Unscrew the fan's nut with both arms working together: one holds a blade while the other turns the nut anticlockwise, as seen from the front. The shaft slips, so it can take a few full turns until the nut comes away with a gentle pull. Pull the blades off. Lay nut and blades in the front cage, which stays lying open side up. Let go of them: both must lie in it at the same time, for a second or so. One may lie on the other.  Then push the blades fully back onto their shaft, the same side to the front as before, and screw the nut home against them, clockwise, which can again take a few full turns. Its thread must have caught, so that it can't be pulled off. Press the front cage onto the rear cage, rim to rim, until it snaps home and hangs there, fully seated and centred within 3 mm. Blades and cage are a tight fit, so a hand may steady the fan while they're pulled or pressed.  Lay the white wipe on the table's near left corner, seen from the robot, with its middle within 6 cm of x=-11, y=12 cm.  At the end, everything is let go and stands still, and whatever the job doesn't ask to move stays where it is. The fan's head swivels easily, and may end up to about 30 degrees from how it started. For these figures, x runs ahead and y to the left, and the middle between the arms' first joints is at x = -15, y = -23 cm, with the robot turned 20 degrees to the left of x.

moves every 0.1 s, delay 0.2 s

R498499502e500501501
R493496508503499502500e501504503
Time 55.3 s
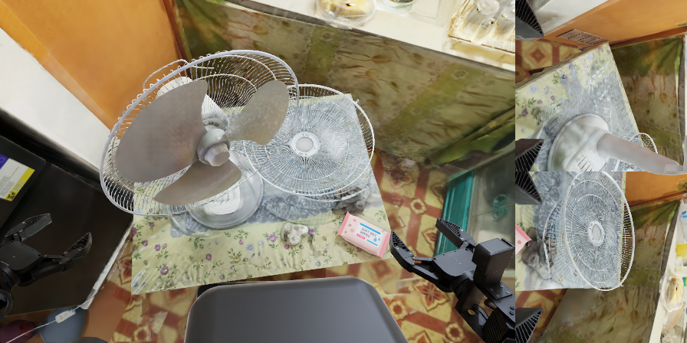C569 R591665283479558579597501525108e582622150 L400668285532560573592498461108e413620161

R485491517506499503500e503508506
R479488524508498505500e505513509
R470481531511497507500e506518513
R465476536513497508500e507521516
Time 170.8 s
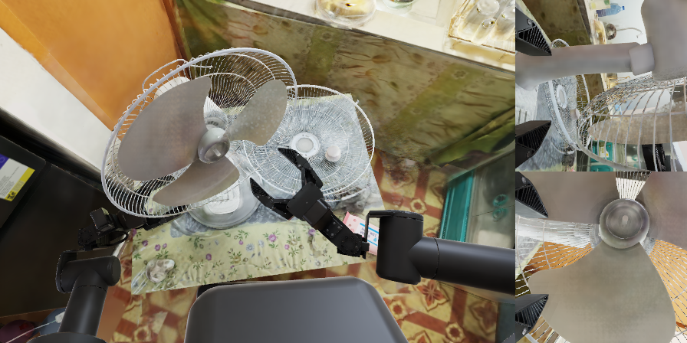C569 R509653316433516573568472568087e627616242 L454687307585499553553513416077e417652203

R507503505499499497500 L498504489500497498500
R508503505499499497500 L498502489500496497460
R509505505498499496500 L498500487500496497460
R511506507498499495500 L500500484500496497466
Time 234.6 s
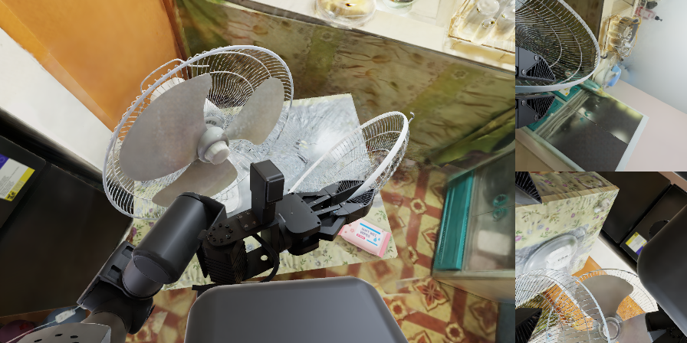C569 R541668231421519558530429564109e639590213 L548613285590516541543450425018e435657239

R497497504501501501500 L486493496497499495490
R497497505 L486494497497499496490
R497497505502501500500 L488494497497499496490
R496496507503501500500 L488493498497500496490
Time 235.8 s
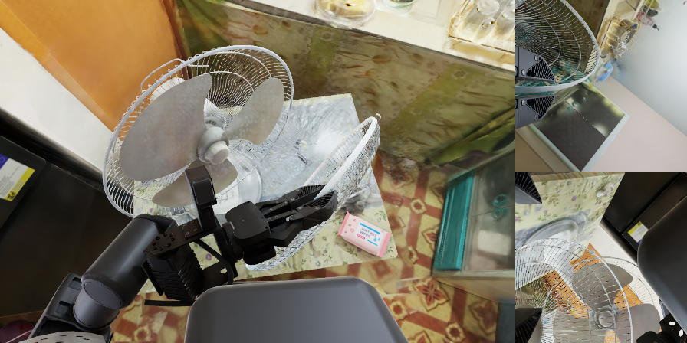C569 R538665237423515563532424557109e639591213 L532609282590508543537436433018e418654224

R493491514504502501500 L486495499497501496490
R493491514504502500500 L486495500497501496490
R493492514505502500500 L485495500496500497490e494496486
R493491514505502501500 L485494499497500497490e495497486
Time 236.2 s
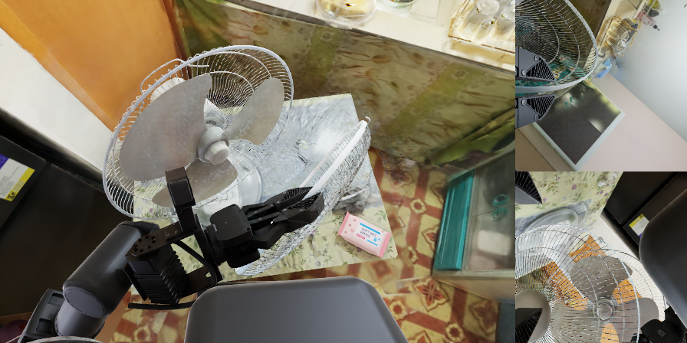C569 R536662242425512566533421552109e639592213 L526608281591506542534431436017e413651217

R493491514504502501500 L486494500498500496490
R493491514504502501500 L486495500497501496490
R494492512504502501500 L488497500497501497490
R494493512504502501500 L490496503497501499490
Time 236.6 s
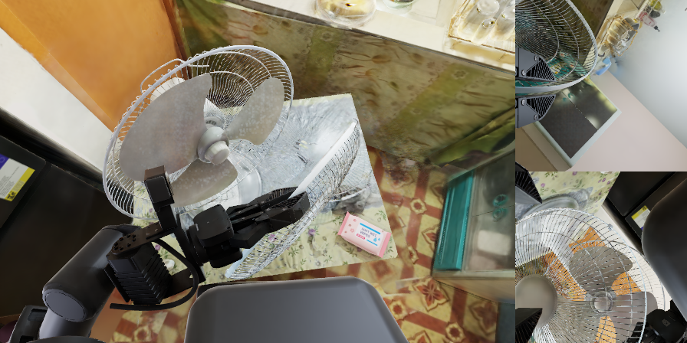C569 R534660247427508568534419547109e639593212 L521606280591504540531428438017e410649213

R494492514504502501500 L491494503497502499490e497498506
R494491515504502501500 L491492504498502499490e498499509
R494491514504502501500 L491491506498501499490
R493491514504501501500 L492492505498501499490
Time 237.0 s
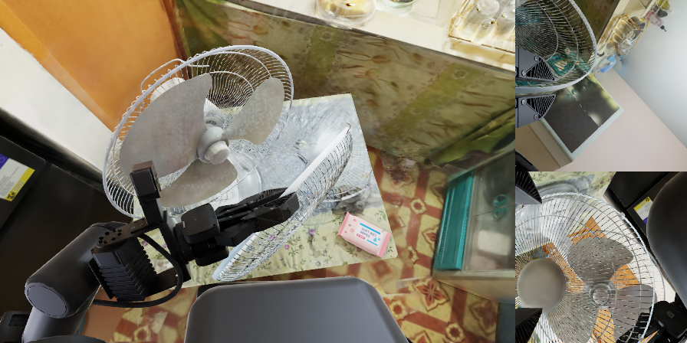C569 R533657252429504570536416541109e639596212 L517605281592505538529425441017e406647214

R493491514504501501500 L492492505497502499490
R494490515504502501500 L491492504497502499490
R495492513503502501500 L492493505498501500490e498498508
R494492512503502501500 L496493506498501501490e498497516
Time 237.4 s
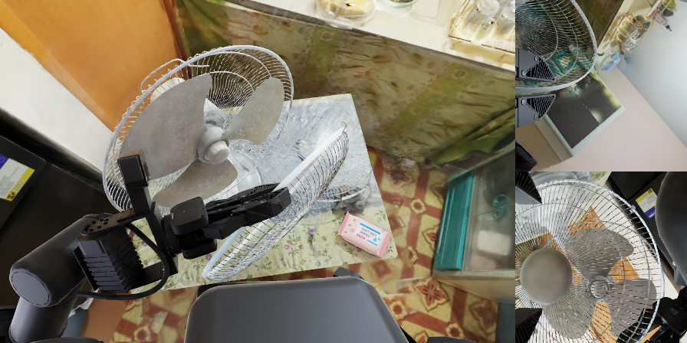C569 R531654257430501572537415537109e638597212 L513603282593507535527422443017e403644218

R494491513503501501500 L499489506498502501490
R494490514503501501500 L500489506498503502490
R494490515504502501500 L500489507498503502490
R494490514504502501500 L500490508498502502490
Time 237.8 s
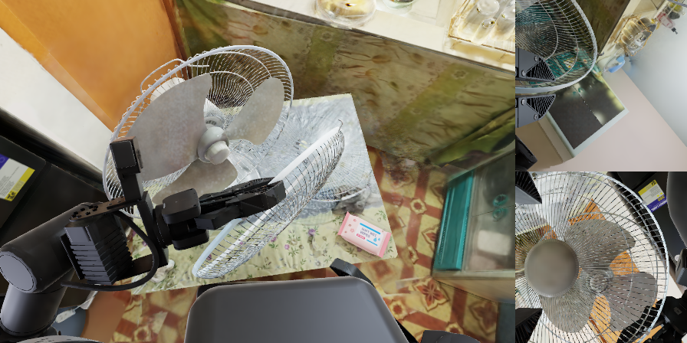C569 R529652261431499572537414534109e638599212 L513600283594511532528422445017e400641224

R493490514504501501500 L501490507498502502490
R494491514504501501500 L501490506498502502490
R495492512503501501500 L500491506498502502490
R495492511502501500500 L501491506498502502490e500491519
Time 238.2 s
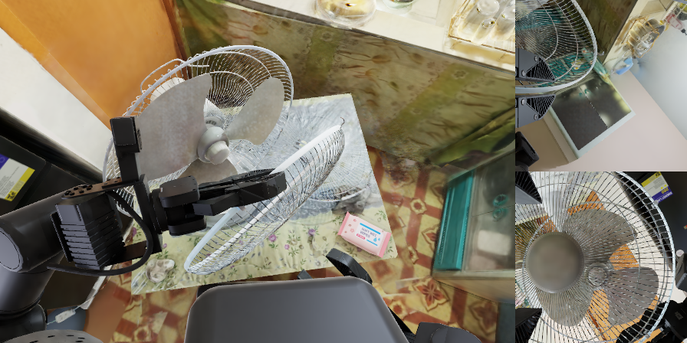C569 R527649266433495574538412529109e638602212 L513597286594517528530421447017e396635234

R495492510503501500500 L502491506499501502490e501493519
R496492510503501501500 L503490505499501501490
R496494509 L503491504499501501490
R496494508502501501500 L502493505499501501490
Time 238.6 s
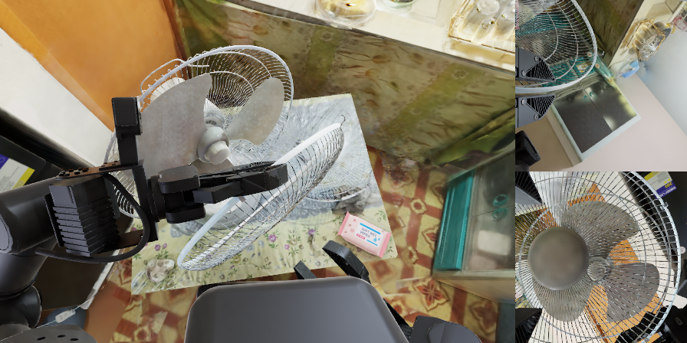C569 R526647269433493574538411526109e637604213 L514595287594521527532421448017e395631240

R497494508503501501500 L502493504499501501490
R497494507 L502494504499501501490
R497495506502501500500 L502494503
R497495506 L502494504499501501490
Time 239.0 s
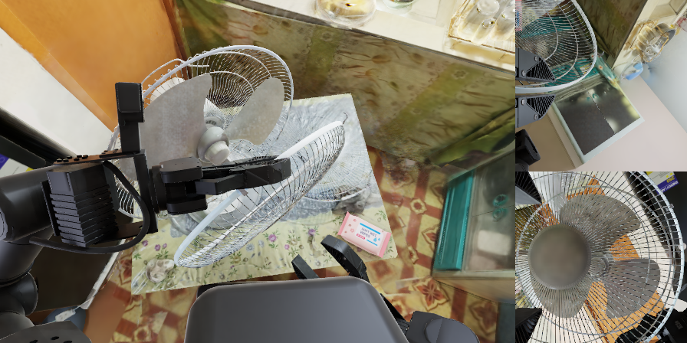C569 R525646271434491574539411524109e637605213 L514594289594524525534422448017e395628245

R497495505 L501494503
R497495506502501501500 L501494504499500500490
R497496505 L501495503
R497496505 L501495503499501500490
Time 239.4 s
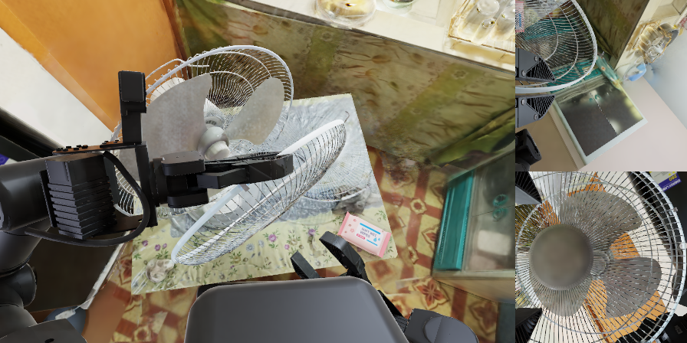C569 R524644273435490575539411522109e637606213 L515592290594526524535422449017e395625249

R498497505 L502495503499501501490
R498495506502501500500 L502494503
R497495506 L502493502499500500490
R497495505 L502494502499501500490
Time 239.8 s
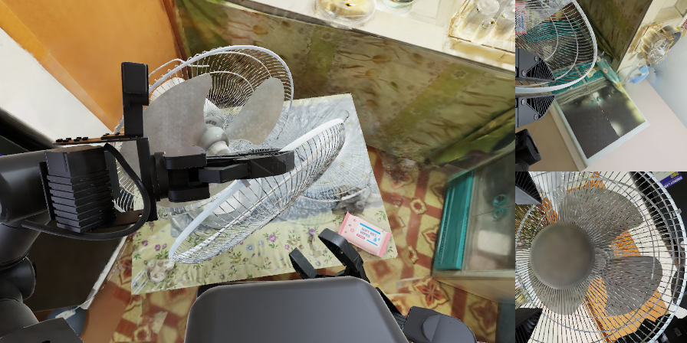C569 R524644274435490575538410521109e636607213 L515592290593528523536422449017e396624251

R497495505 L502494503499501500490
R498495505502501501500 L502494503
R498496503 L502495501
R499498502 L501496500
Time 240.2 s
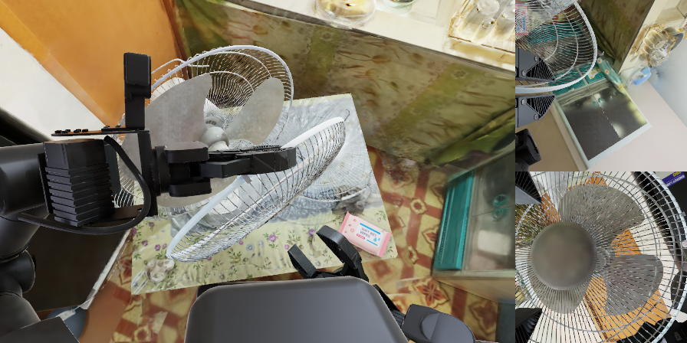C569 R523643276436489576539410520109e636608213 L516591291593530523537422449017e396622254

R499498501 L501497500
R499498501 L501497500
R499498501 L501497500
R499498501 L500497500
L500498501
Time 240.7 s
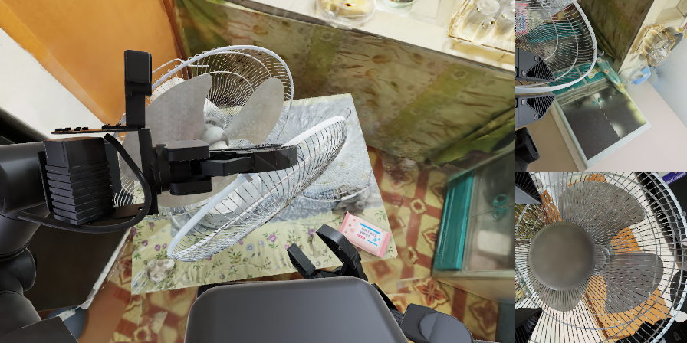C569 R523643276436488576539410519109e636609213 L516590291593529522537422450017e396622254

hold
hold
hold
hold
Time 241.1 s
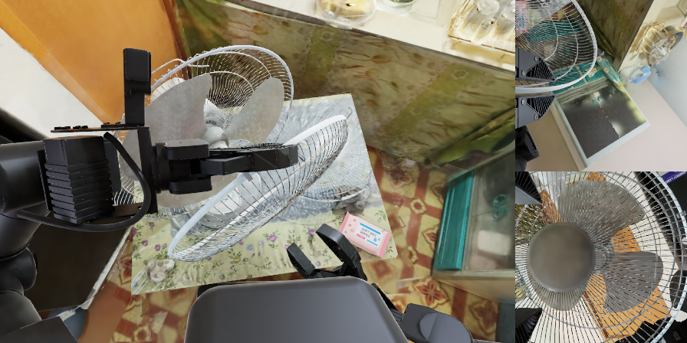C569 R523642276436488576539410519109e635611213 L516590291593529522536422450017e396622254

R497500503
R494500505500501500500
R489499510499503500500
R484498513499504500500
R483496513500503500500
R486497511
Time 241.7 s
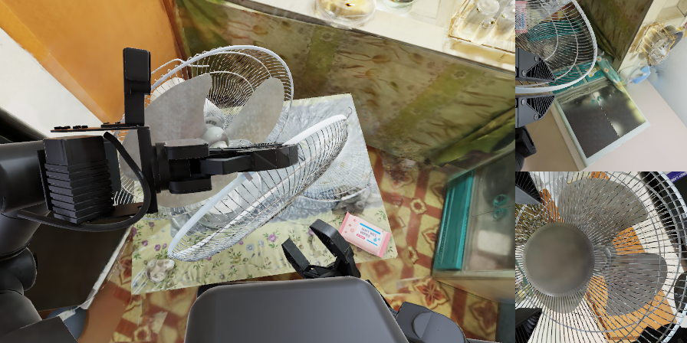C569 R518642280439489578539410518109e633616212 L516590292593529522536422450017e396622254

R490498509499501501500
R493499508
R494499507
R496500507
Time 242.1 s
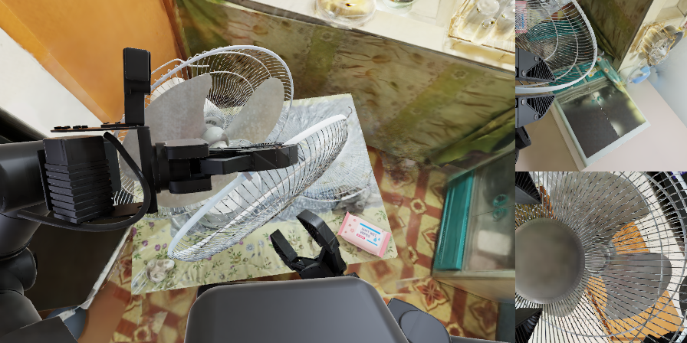C569 R514641284440489579540410518109e629624212 L516590292593529522536422450017e396622254

R497500505
R498501504
R497501504
R497501505
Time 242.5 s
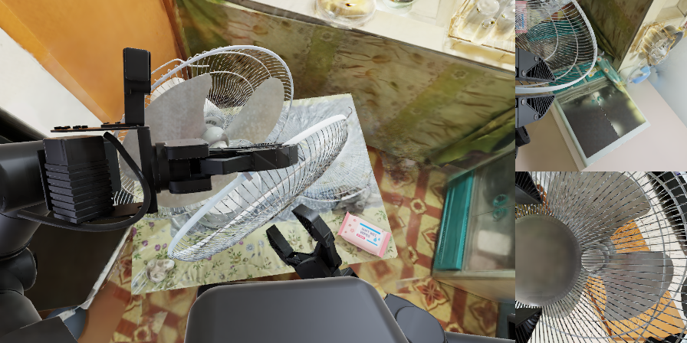C569 R512641286440489579540410518109e628626213 L516590292593529522536422450017e396622254

R498500504
R499501503
R498501502
R499502502
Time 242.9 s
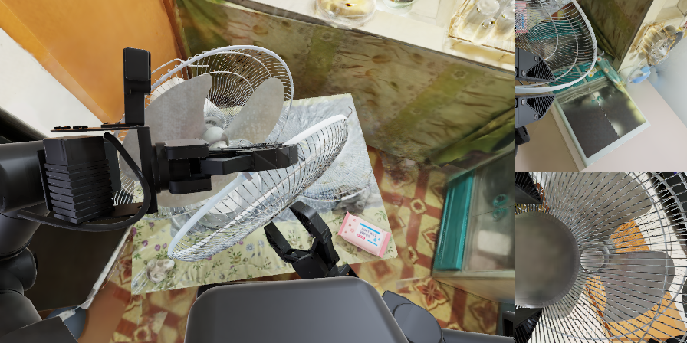C569 R511641288440489579540410517109e627627214 L516590292593529522536422450017e396622254

hold
R500501500500500499478
R500501499500500499478
R500501499500500500482
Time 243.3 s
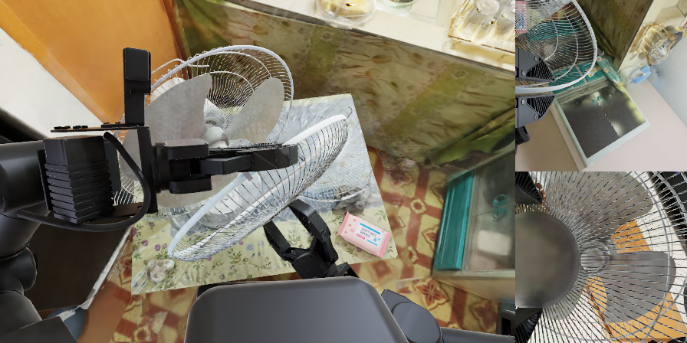C569 R511641288440489579540410517106e627628214 L516590292593529522536422450017e396622254

R499500499500500500487 L500501498
R499500499500500500487 L500501498
R499500499500500500487 L500501498
R500500500
